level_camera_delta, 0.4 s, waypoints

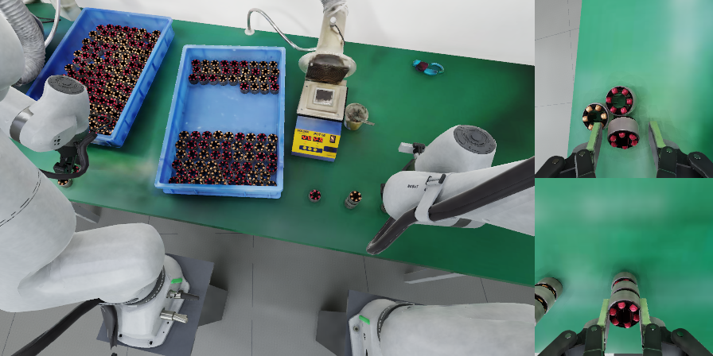R 353 769 262, 0 100 0, 99 0 -17, 34. L -607 804 387, -45 87 -20, 7 26 96, 56. Camera 831, 0 91 40, 100 0 0

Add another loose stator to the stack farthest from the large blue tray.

R500500499499501500466 L501499498501500499499
